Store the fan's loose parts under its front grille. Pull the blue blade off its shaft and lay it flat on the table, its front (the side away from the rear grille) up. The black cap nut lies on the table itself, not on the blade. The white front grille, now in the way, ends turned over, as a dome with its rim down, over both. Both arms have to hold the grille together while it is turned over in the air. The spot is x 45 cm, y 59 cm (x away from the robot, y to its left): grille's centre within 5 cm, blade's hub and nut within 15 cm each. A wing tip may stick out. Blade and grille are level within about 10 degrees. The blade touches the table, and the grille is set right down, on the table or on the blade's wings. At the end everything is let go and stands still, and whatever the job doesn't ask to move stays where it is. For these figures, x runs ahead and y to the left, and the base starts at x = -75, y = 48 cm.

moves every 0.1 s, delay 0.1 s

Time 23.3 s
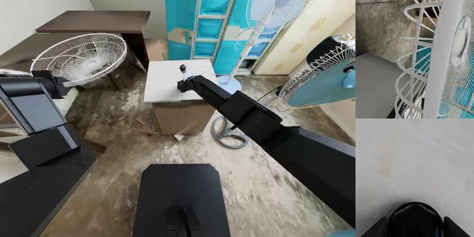C560 R503621380458566562583500556047e574577292 L376584343500561579500421561014e403592252

R503505499
R503505499
R503504499
R503504499
R502503499
R502501500
hold
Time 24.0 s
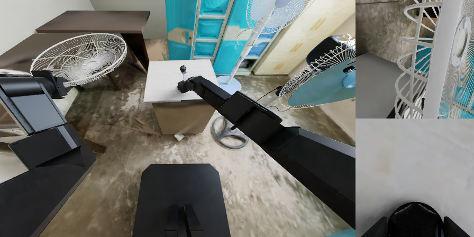C560 R504622380458567562583500556047e574577292 L376584343500561579500421561015e403592252

R502500500
hold
R501500500500500500524
R500500500500500500524
R500500500500500500521
hold
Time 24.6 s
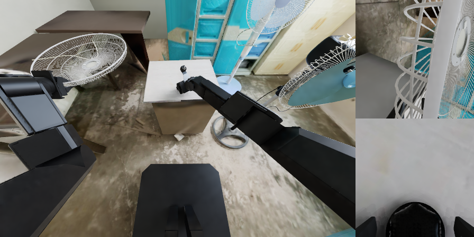C560 R504622380459567562583500556069e574577292 L376584343500561579500421561015e403592252

hold
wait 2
R502496498
R503493496
R505483492
R503472489
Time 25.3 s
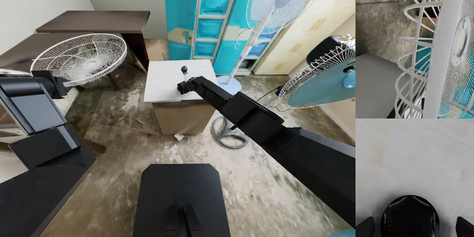C560 R507622379461569561584499555069e577577290 L376584343500561579500421561015e403592252

R505461483503499502505
R509457478503500502505
R516459471505502502500
R521461467507503502500
R528468459508505501500
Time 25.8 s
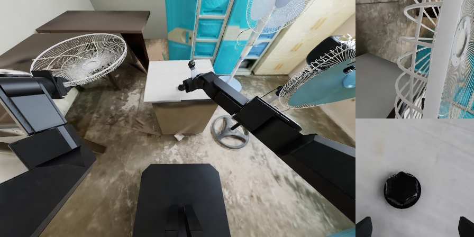C560 R517607368465567565587498549073e590580282 L376584343500561579500421561015e403592252

R534471457509508501500
R535474453510508501500e533514454
R536474452510508500500e531512452
R538475451510509501500
R540474453510509501500
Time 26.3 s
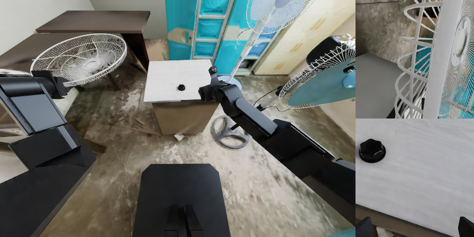C560 R540599347481558579595490530073e607584260 L376584343500561579500421561015e403592252

R541475453510509500505
R540475453510509500505
R540477453509509500500
R541477454510510500500
R543478458509508499500e526479448
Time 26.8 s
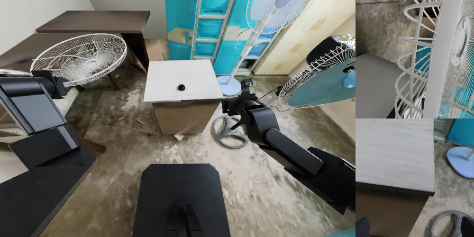C560 R567590322502544590599484506078e624576233 L376584343500561579500421561015e403592252

R545479461508506499500
R552478470509505498500
R554478476508503496500
R559478483508502494500
R560479488508500493500
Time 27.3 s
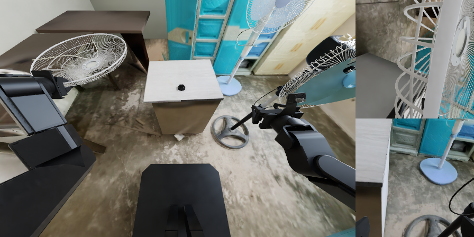C560 R595582309509529595598481496078e636553211 L376584343500561579500421561015e403592252

R563480490507499492505e514431466
R568483491507500492505e502451457
R574483491508503493500
R578485490508505493500
R578486491508504494500
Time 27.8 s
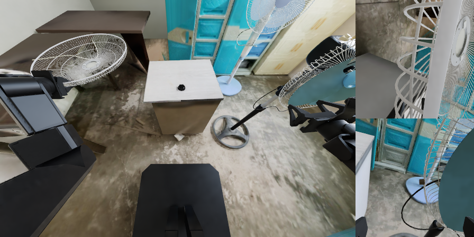C560 R620573306505515599596470500082e640532196 L376584343500561579500421561015e403592252

R577489492507503493500
R577491496507502492500e495502487
R575493498507500491500e499504498
R575492500508500491500
R572493504506500490500
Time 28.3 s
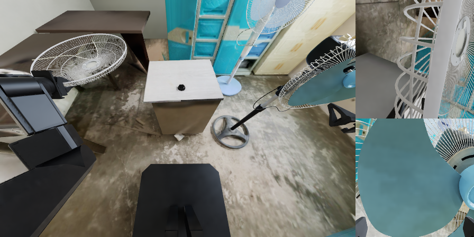C560 R651570304500502600592460500082e638530191 L376584343500561579500421561015e403592252

R558493508505499491500
R548494508504498492500
R533500502501499495500
R525501500500501497500e503501511
R511499500e500505503
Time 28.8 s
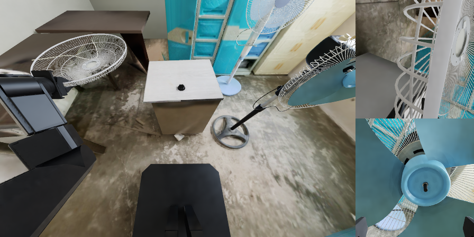C560 R671567306495496600587451502082e641527200 L376584343500561579500421561015e403592252

R505499501
hold
hold
hold
hold
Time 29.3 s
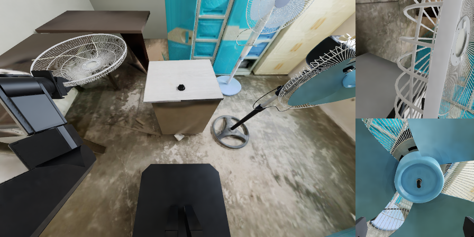C560 R672567306496495600587450502082e642527201 L376584343500561579500421561015e403592252

hold
hold
hold
R501499505
R501498510
R501496522
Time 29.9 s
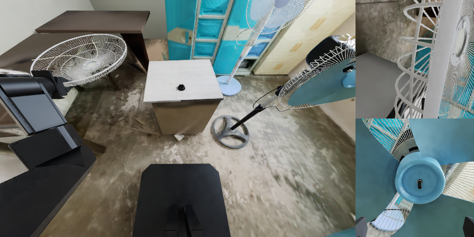C560 R672568307495496600587450502082e642526204 L376584343500561579500421561015e403592252

R502492532501499500500
R500493534
R501495530
R500499523
R500501520
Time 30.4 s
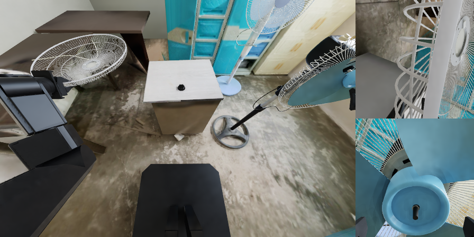C560 R672565322496492600588452500082e644520219 L376584343500561579500421561015e403592252

R499500516e500499514
R495504514494497495500e501522487
R500500500500500500500 L497498502 B500500500
R500500500500500500500 L496499503503500502490
R496513500493499499500 L499502501
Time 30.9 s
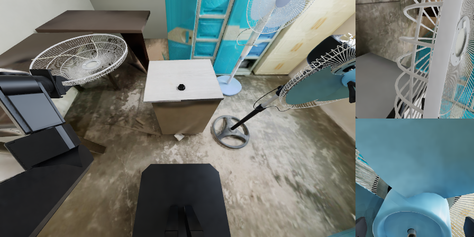C561 R674563327492504600584447509083e647512226 L378579343500561579501421561015e405588251

R498499503 L502502501
R498498502e498484516 L502503502
R498502501e498484516 L502502502
R495505501496498498500 L503503501
R498497501 L503503501
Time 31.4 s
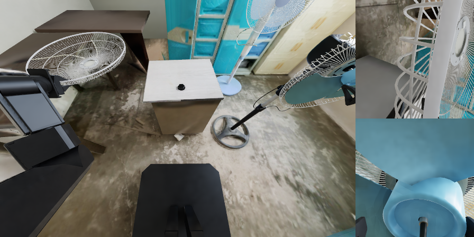C561 R673562328491504600583445510083e647510228 L377579342499561580501420561015e405588251

L503503501
L503503501
R499501496 L503503501
R500500494 L503503501
R501499488 L503502501
R501498485 L502500501
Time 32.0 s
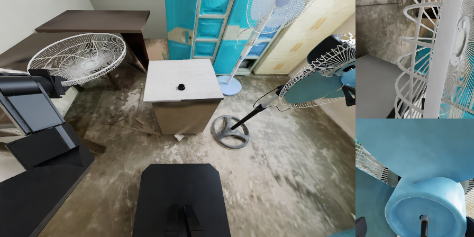C561 R674564326491507599582444512083e647513223 L378580342499561579500421561015e406588251

R500495483504501499500
R499494483505502495500
R497495480508503491500
R496499477509504486500
R496501478509504486500
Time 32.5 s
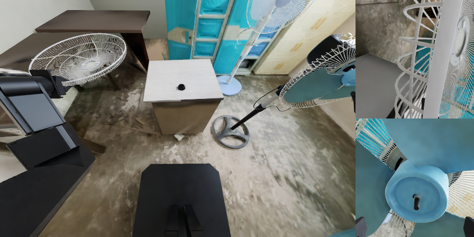C561 R676563316497498600572431501083e646523210 L378580343500561579500421561015e406589252

R494500480509503486500
R494500486506502489500
R495502489503501494500e496511488
R496502495e497507493
R498499498
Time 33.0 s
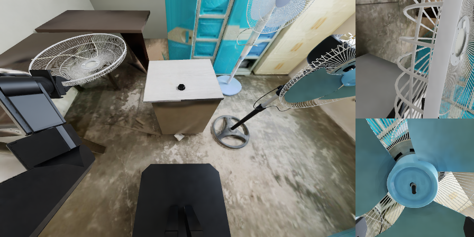C561 R675564309500490599559420492083e645528202 L378580343500561579500421561015e406589252

R497496501
R497496502
R497497501
R497497501
R497497501
R498498501
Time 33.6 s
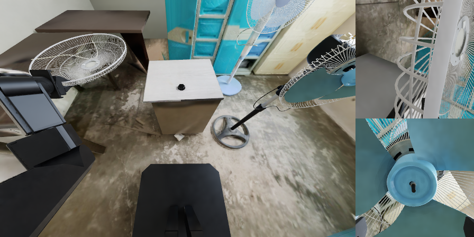C561 R675563309500489599559420491083e644530201 L378580343500561579500421561015e406589252

R500498500
hold
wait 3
Re496512493
Re492525488
R505494498503502502500e489533486
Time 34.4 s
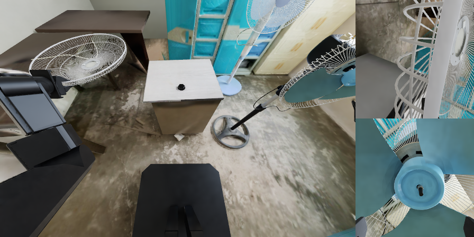C561 R673564309499490599559420493083e643533200 L378580343500561579500421561015e406589252

R502494500e488534489
R502494501e488535492
R503499500
R502503500
R501503501
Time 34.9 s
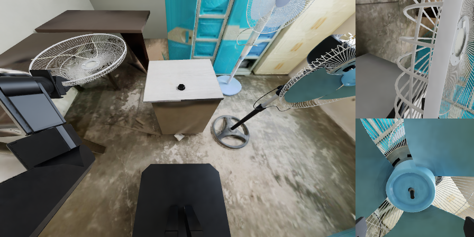C561 R674563310499488599560420491083e640544196 L378580343500561579500421561015e406589252

R499502500
hold
hold
hold
R500498501
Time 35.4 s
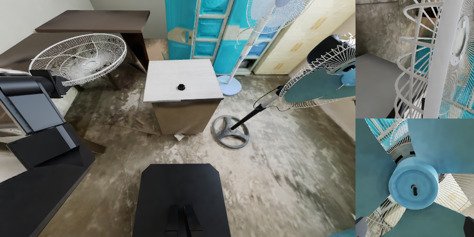C561 R674563309499488599560420491083e639546196 L378580343500561579500421561015e406589252

hold
hold
hold
hold
hold
